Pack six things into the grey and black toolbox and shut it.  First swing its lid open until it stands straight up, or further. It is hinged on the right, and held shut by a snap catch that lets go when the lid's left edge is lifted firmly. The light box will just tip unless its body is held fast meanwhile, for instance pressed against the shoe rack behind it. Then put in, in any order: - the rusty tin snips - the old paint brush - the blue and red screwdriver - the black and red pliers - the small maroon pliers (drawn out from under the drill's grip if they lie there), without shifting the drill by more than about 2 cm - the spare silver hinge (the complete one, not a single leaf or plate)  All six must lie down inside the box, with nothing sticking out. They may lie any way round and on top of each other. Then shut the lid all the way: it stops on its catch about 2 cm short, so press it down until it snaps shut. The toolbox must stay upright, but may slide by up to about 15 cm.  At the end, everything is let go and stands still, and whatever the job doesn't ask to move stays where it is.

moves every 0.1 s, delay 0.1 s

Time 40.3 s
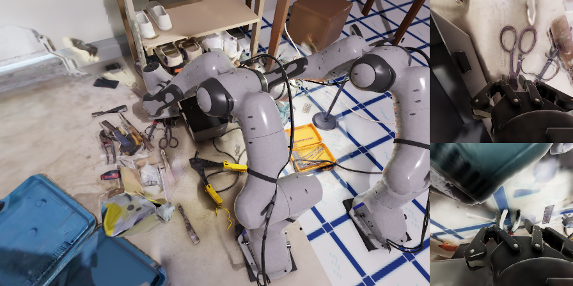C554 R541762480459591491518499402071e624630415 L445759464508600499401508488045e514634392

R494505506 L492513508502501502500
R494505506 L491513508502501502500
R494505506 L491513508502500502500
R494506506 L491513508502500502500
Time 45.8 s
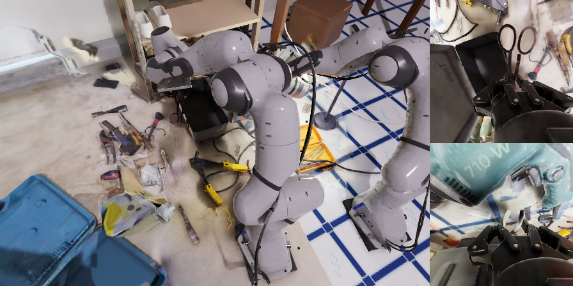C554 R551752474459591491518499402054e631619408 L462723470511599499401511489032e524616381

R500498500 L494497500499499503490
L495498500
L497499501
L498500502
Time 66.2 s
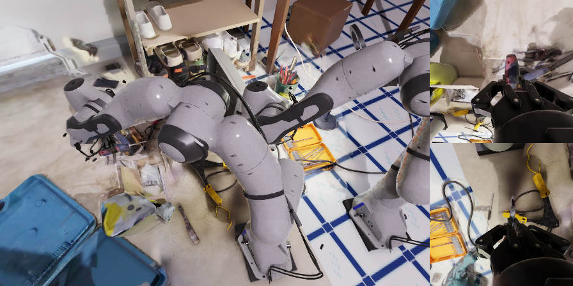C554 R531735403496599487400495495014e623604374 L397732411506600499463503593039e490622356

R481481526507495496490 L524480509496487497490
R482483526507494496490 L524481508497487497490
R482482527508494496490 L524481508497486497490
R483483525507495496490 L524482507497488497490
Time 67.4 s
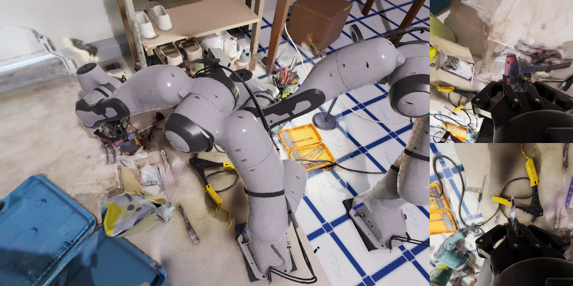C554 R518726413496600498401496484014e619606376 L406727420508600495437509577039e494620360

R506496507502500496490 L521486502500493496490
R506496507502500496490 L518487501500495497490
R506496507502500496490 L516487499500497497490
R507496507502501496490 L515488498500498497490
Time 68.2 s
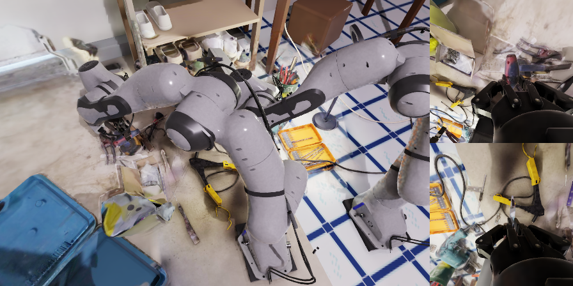C554 R519726414497600499401497484014e619606376 L408726421509599494433510573039e495619361

R504497504 L515489498501499497490
R504498504 L515489498501499497490
R504498504 L515489498501499497490
R504498504 L515489498501499497490
R504498504 L515489498501499497490
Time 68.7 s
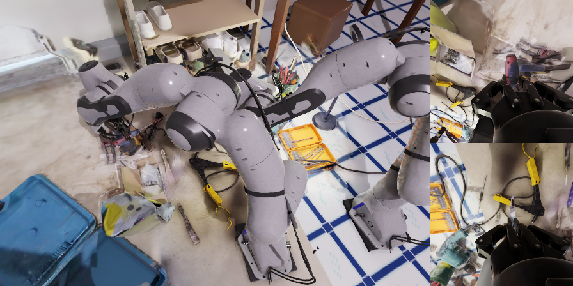C554 R519726414498600499401497484014e618606376 L408726421509599494433510573039e495619361

R504498504 L513490498
R503498504 L510492498
R502499503 L506496498
L503499498
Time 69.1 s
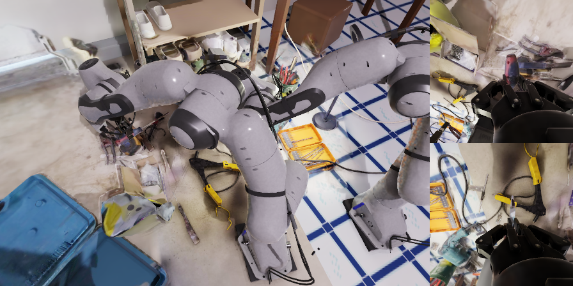C554 R519725415499600499401499484014e618606376 L411724421511599495432511572039e497617360

L501501499
hold
hold
hold
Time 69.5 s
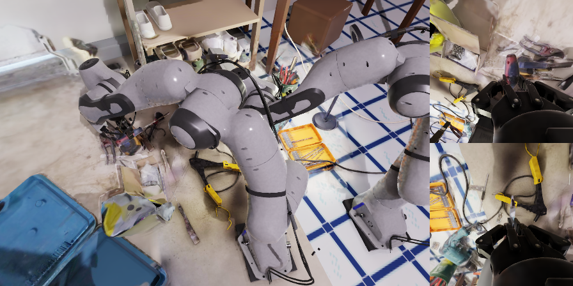C554 R520725415500600499401500484014e618606376 L411723420511599495432511572039e498617360

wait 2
R489496509501499501490
R477493518503497501490
R467491526504496501490
R470494522503496501490
R468496525502496500490
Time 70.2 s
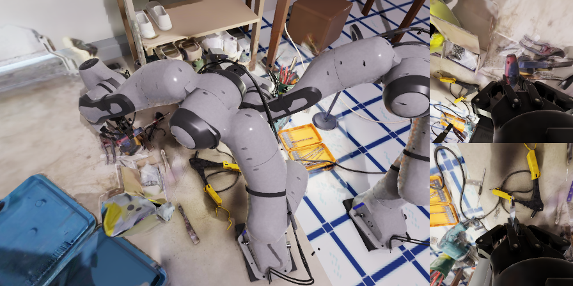C554 R516723419499600502401499483014e617608377 L412723420512599495432511573039e498617360

R467497528502495500490
R464495533503494501490
R470496527502494501490
R471499530502493501490
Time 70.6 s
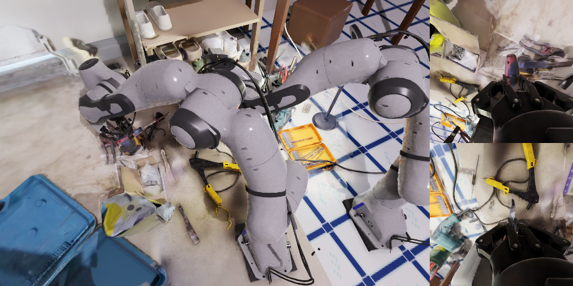C554 R506721427498600506402499481014e611613380 L412723420512599495432511573039e498617360

R472500534502492500490
R470500540503492501490
R475501533502493501490
R477503536502493501490
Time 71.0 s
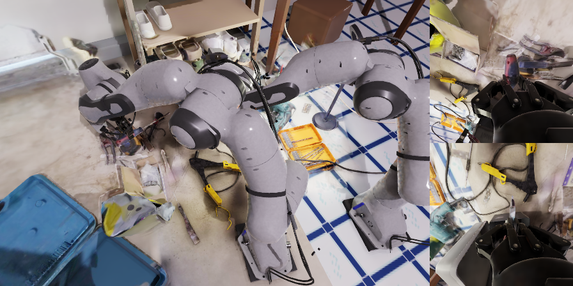C554 R499720437497600509403499476014e605619384 L412723420512599495432511573039e498617360

R478504539502492501490
R477504545503492501490
R481504538502493501490
R481509539502493501490
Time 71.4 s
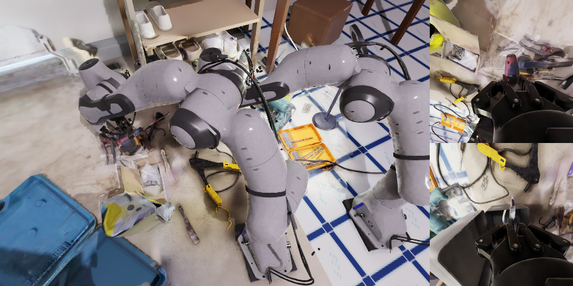C554 R494721447496599513404500472014e601626388 L412723420512599495432512573039e498617360

R481513540502492501490
R479517545503492502490
R483514535502493502490
R486524529500495501490
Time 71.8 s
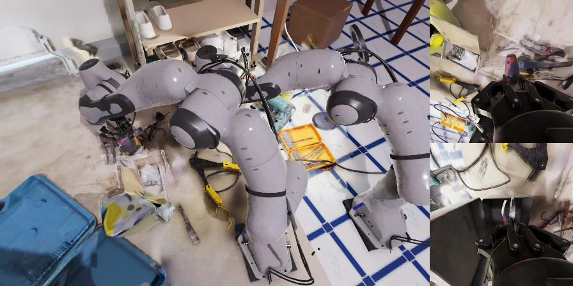C554 R490724457495599516405501468014e597634392 L412724420512599495432512573039e498617360

R488532524499496501490
R489530519499496501490
R491536516499496501490
R492540514499497502490
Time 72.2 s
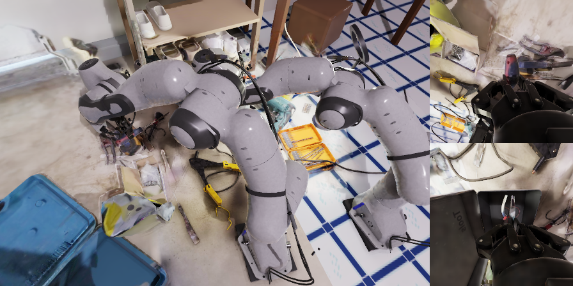C554 R488733462496599516406501466014e593643395 L411724421511599495432511573039e497617360

R493534512500497502490
R492534512500497503490
R492532511500497504490
R492529510500497504490
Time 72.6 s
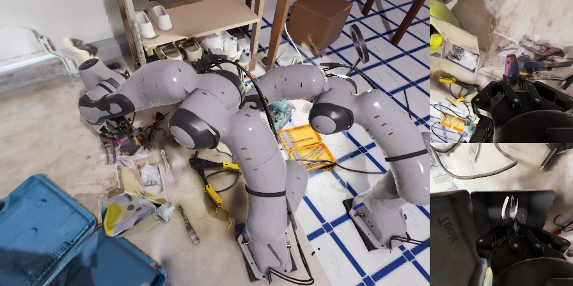C554 R488743463497599515406503466014e591650396 L411724421512599495432511573039e497617360

R492526510501497504490
R493517509501497504490
R493510509501497504490
R494504508500497504516 L514500507499494498490
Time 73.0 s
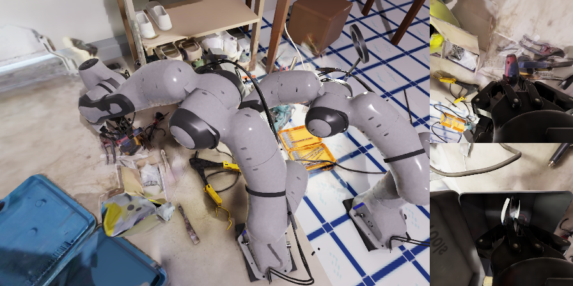C554 R487751464497599515406502466014e590655397 L411724421512599495432511573039e497617360

R494501508500498503516 L527500514499488497490
R494500508500498503516 L535500518498485496490
R495500507500497503507 L542500520498482496490
R496501506500497503500 L546499519498480496490
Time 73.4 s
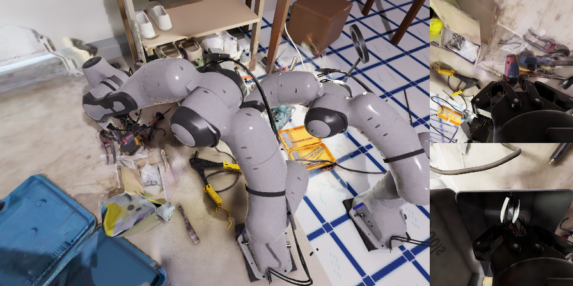C554 R486752464496599516406502466030e590656397 L417724425515599496427514567039e498617362

R497501506500497503500 L546499515498480496490
R499486504500497503500 L546497512498480496490
R501472501500497503500 L546495511498481496490
R504458499500497503500 L547495511498481496490
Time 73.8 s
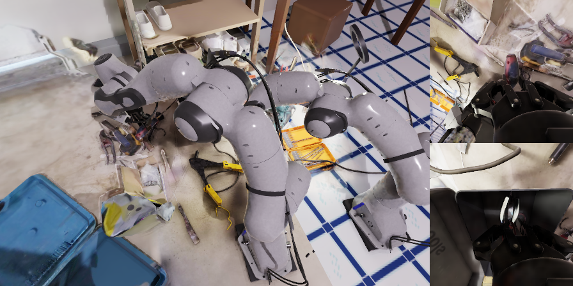C554 R486751464496599516406502466030e590656397 L428725433521598497417519553039e501616364

R506461497499497502500 L538495506499485497490
R513459491 L538495506499484497490
R518459485498498499500 L539496507499483497490
R522456481498498499500 L543496510498481497490
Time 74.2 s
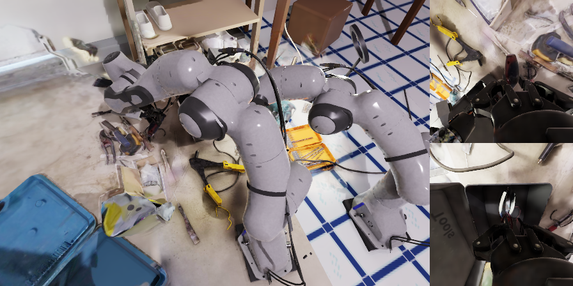C554 R485740465493598518406500466030e591650396 L438725438526597500411524540039e504614364

R520465482497498499500 L535497508499485498490
R527473473498498499500 L536497510499485498490
R533481465 L537498511499483498490
R537486456 L540498513499481498490
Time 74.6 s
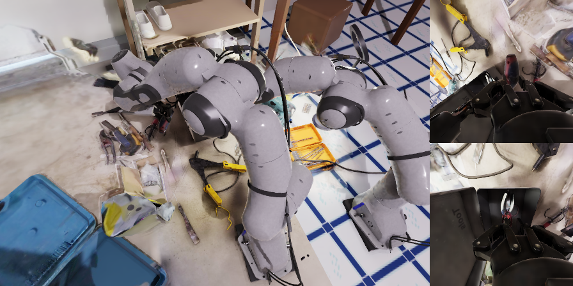C554 R488729462494598518406501465030e595640394 L448724442530595501408529527039e507612365

R531489463 L532499509500485499490
R534491461500500501500 L533499510500485499490
R536493460 L534499511499483499490
R539495456 L538499514499481499490
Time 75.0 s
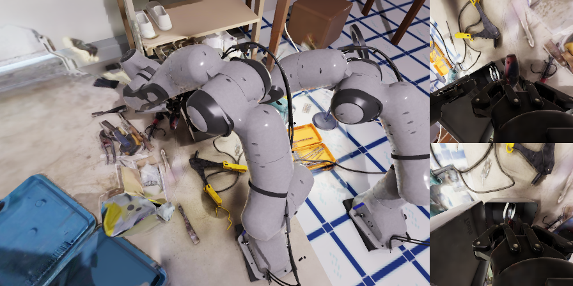C554 R494727453496598517406502465030e599629389 L458724447534594505406533514039e510611365

R534496463 L531499510499485500490
R538494463501500502500 L533499511499484499490
R541493463 L533499512499483499490
R544492460501501502500 L537499515500481498490
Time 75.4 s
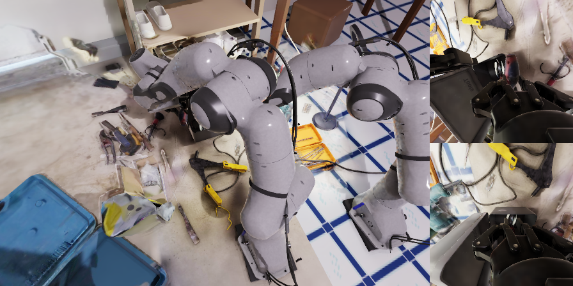C554 R500726444496598517406503465030e604621385 L466725452535593507406535502039e512610365

R538493467 L530499510500484499490
R542491469501500503540 L531501510499484499490
R545490471501500503540 L531502511499483499490
R551489471502500503540 L534503514499481499490
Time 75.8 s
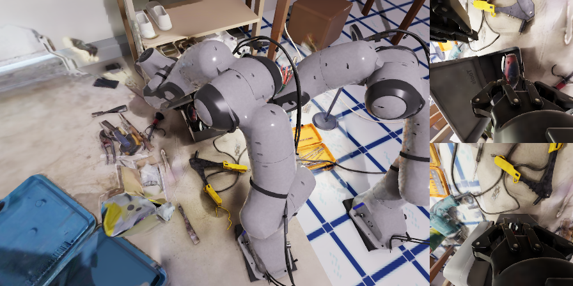C554 R509725436497598518406503466033e610613380 L475725458538592512409539489039e515609366

R543490476502500503540 L528502510499484499490
R546488478502500503537 L527506508499486500490
R549487480501500503528 L525511506500488500490
R554487481501500503519 L526515507500488500490
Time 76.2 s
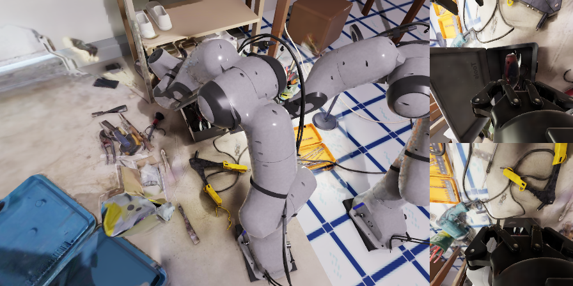C554 R520722430497598519406504467074e619606375 L484727464539591516413542475039e517609367

R545489484501500503510 L521513504500490501490
R547487487501500503500 L519519503500493501490
R549487490502500503500 L517524503500495502490
R554486493502500503500 L517531503500496502490
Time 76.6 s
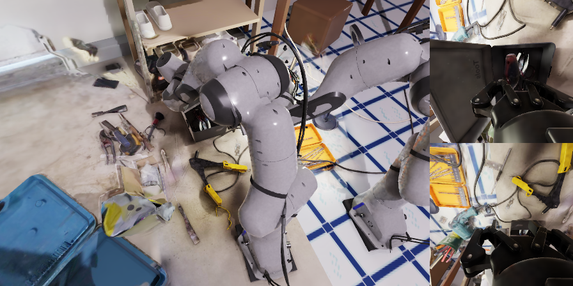C554 R531719427498598520405505469089e628601371 L490731466539590518415543470039e518609368

R545488494502499503500 L513527503500496502490
R547487494501499503500 L513529503500496501490
R549487494501499503500 L513529504500496501490
R553486495501498503500 L514532504500496502490
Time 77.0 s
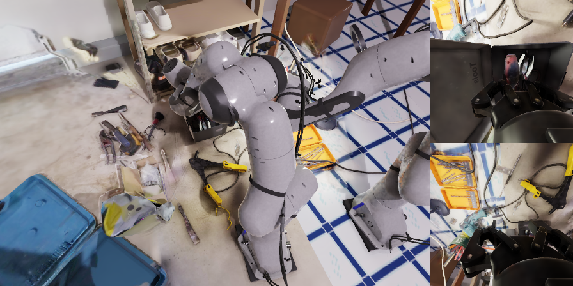C554 R541716427499598521405505471089e636597367 L494738467539590518415543469039e518611371

R545489495501497503500 L511526503500497502490
R547488495502497503500 L510523502501497502490
R549488494502497503500 L508520502501497502490
R553487495502497503500 L508519502501497502490
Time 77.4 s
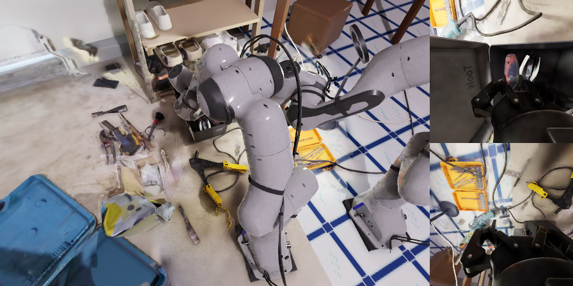C554 R554712427499598522404505472089e647595362 L498747468539591518415542468039e516614375

R545490495501497503500 L507515501
R547489495502497502500 L506514500
R549488495502497502500 L506513500
R554487495502497501500 L506513501
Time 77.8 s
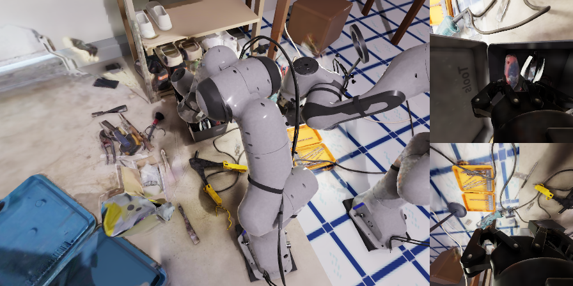C554 R565708427498597523404504473089e657594356 L499751469538591518415542467039e516616377

R547490495501497501500 L505511500
R549489494501497501500 L504508500
R551488494501497501500 L502505500
R555487495502497500500 L501503500
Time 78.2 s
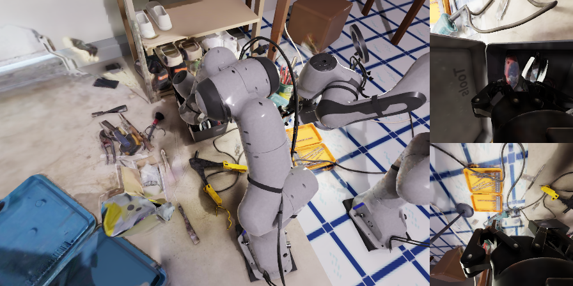C554 R576704428498597524404504474089e667594350 L500754469538591518416542467039e515617378

R546490495502497500500
R547489495502497501500 L501502500502499502514
R549489495502498501500 L501502500502499502511
R554488496 L501503500502499501511
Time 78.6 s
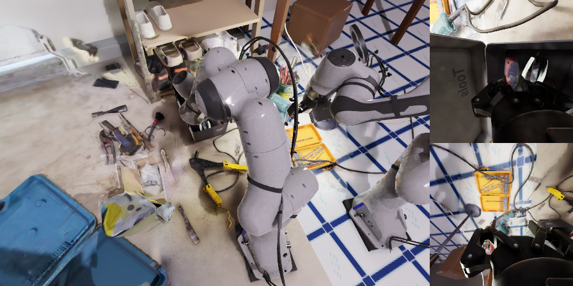C554 R588700428498597524403505474089e677597343 L500754469538591518416542467042e515617378

R545491496502497501500 L501503499501499501505
R545490496503497501500 L501503499
R546490496503498502500 L501502499
R551489497503499502500 L501502499
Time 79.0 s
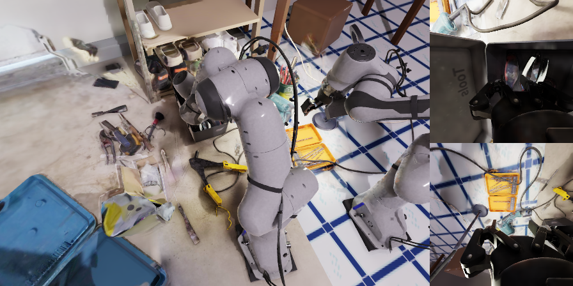C554 R599696429498597525403505475089e686602335 L500754469538591518416542467051e515617378

R542492496503498502500 L501502499
R543491496504498502500 L495488496
R543491496504498502500 L490474493
R548490498504499502500 L484461490
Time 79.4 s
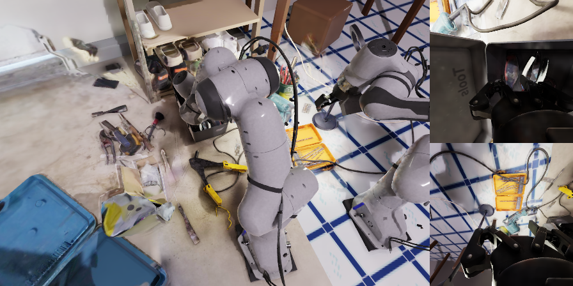C554 R611691430497596527403504477089e693608327 L500754470538591518416542467051e515617378

R540493498503498502500 L486462489
R540492498504498502500e521537464 L484458484
R541492498504498502500e519538464 L484457481
R544490499504499502500 L483455478
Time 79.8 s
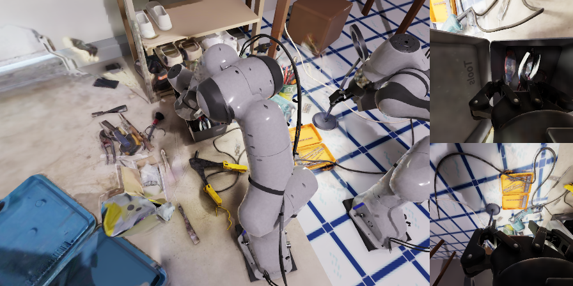C554 R622687431497596529402503480089e699615319 L496743470538590521416543467051e516613374

R536493497503498502500 L486464479
R537492498504498502500 L487467470496501503485
R539491498504498502500 L488471462494502504485
R544490500504498502500 L487472453492502504489
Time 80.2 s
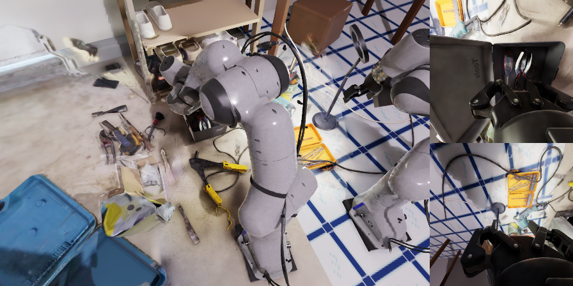C554 R634683433496595531402501482089e702623312 L491732467538590521416543468042e519609368

R535493499504498501500 L491478458493501503500
R535490499504498501500 L493484452491501504500
R536488500504498501500 L495490446490501505500
R541486502504498501500 L496494440488502506500
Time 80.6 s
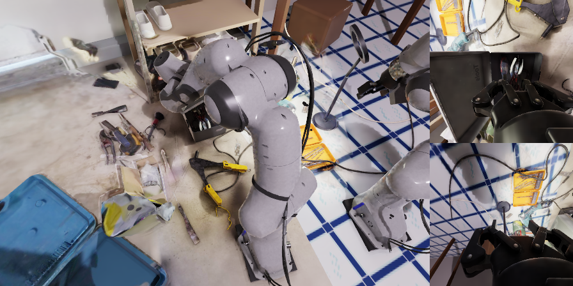C554 R644680433495594533401500484089e703629306 L488726459537591516414540468036e521605363

R534488502504498501500 L498495448490501505500
R521492500503497501500 L498495446490501505500
R509497498502497500500 L498495444489502505500
R502500498502496499500 L497496438488502506500
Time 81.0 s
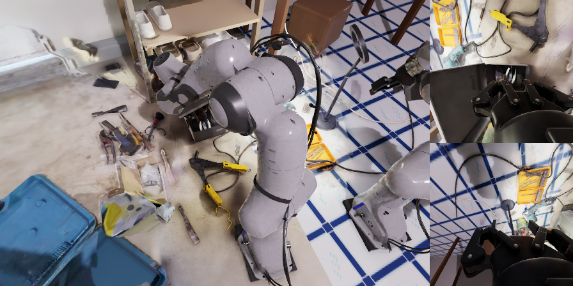C554 R654676435493593535401498486089e703634302 L486725446534594507412535468036e524602358

R501502498502496499500e503508497 L497496447490501505500
R501502498502496499500e504508498 L497498447490501505500
R500502498501496499500 L497500444490502506500
R497501498501496499500 L497502440489502506500
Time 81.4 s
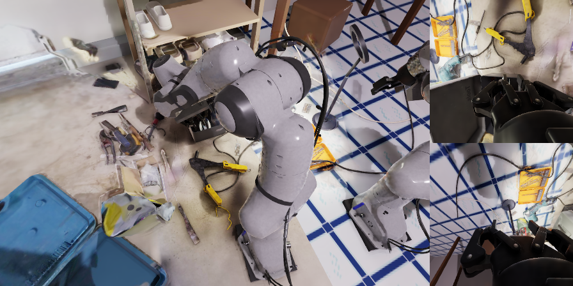C554 R655675435494593536401499486089e703635301 L485725433532595498410529468036e526600354

R496501498501496499500 L498502449491501506500
R496501498502496500500 L498503448491501506500
R496501498502496500500 L498505446490502506500
R496501498502496500500 L498508441489503506500
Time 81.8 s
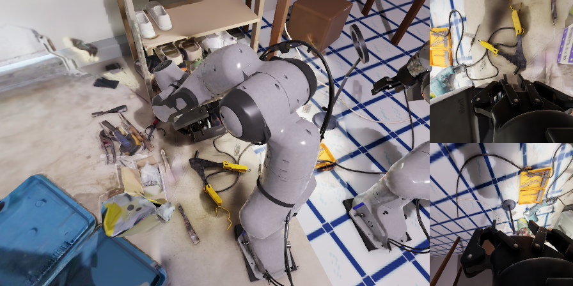C554 R655676435494593536401499486089e703635301 L484726421528595489408524468036e528598350

R496501498501496500500 L498506450491502506500
R496501498501496500500e508509501 L498508450491502506500
R496502498501496499500e509509501 L498510449490502506500
R496502498501497500500 L497513445489502507500
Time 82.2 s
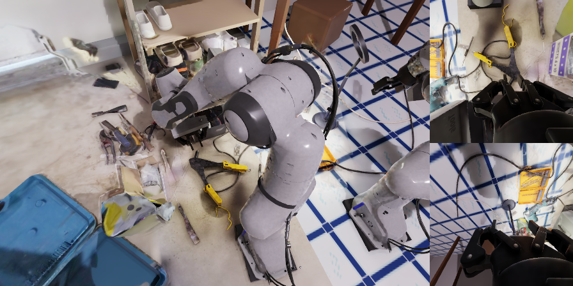C554 R656675435494593536401499485089e703635301 L483729409525595481407519469036e530597347

R496501498501497500500 L498511454491502506500
R496501498 L498512453492502506500
R497501498 L497514452492503507500
R497501498 L496516448491503508500
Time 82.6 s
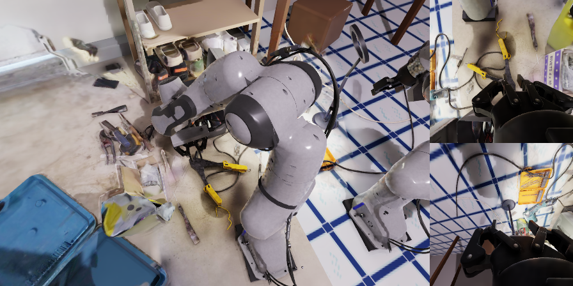C554 R655676434494593536401499484089e705636302 L482733397523593471406514470036e530597346

R497501498 L496513457493502507500
R497501498 L497515457494502507500
R496501498e508508502 L496516456494503507500
R497501498e508508502 L496519451493503508500
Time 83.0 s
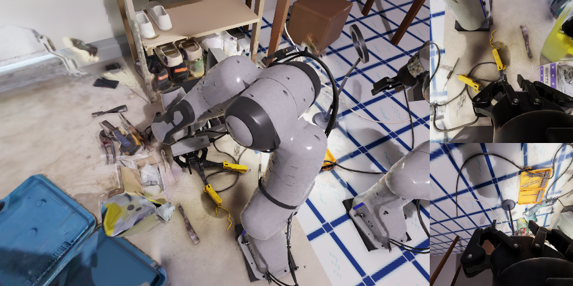C554 R655675434494593536401499484089e705636302 L482738385519591463404508472036e530597345

R497502499 L497515461495503507500
R497502499 L498518462497502506500
R497502499 L499519463499501505500
R498502499 L499521462500501504500
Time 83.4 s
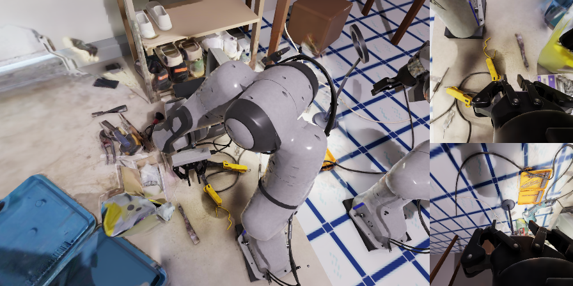C554 R655675434493593536402500482089e707637303 L481743374515589457404504473036e529597344

R498502499 L499517470500501503500
R498502499 L500516474501501503500
R498502499e506505502 L499514478501501503500
R498502499e507506502 L500515480501502503500
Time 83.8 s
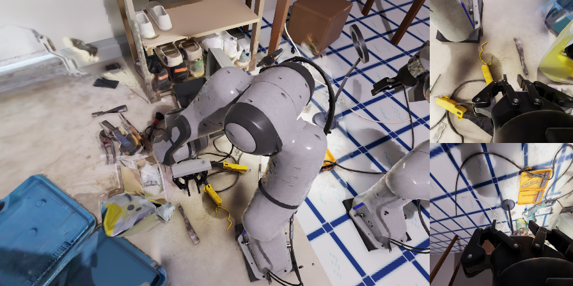C554 R655675434493593536402500482089e707638303 L481747366515589457404503473036e528597343

R497502499 L500514481
R497501499 L500513483
R498501499 L500512485
R499501499 L500511487
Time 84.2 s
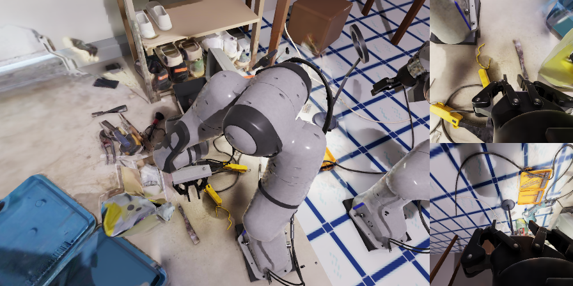C554 R655675434493593536402500482089e708638304 L481750361514589457404502473036e527597343

L500510488
R499501499 L500510488
R498502499 L500509489
R498502500e506504503 L500508491
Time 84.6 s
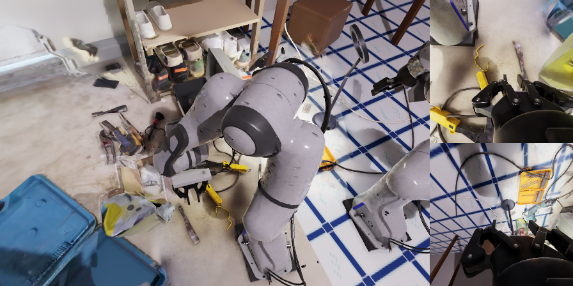C554 R655675434493593536402499482089e709639304 L480751359514589457404502473036e526597343

R499502500e506504503 L501506493
L501505495
R498501499 L501505496
L500504496
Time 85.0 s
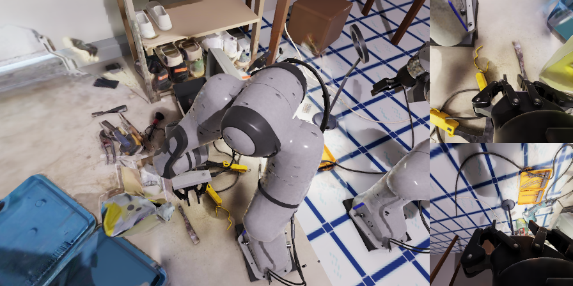C554 R655676434493593536402500483089e710639304 L480752358514589457404503473036e526597343

L500504496
L500504496
L500504496
L500504496
L501504496
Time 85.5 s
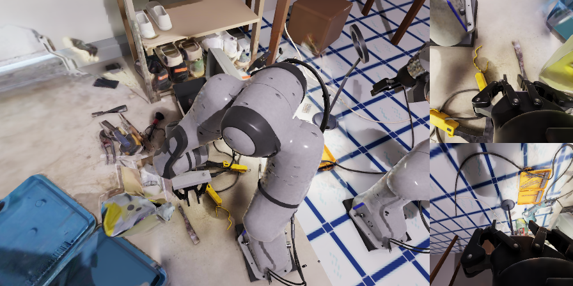C554 R655676434493593536402499482089e710640304 L480752358513589457403502474036e526597343

L502503497
L501501499
L501500500
hold
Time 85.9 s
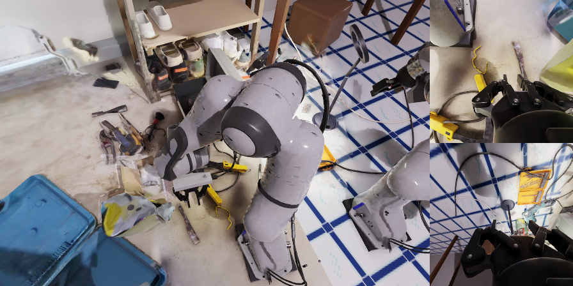C554 R655676434493593536402499482089e710640304 L481753357512590458403501474036e526597343

hold
L498502498499502500540
L497503496498503500540
L496504495497504500540
L495506495497505499540
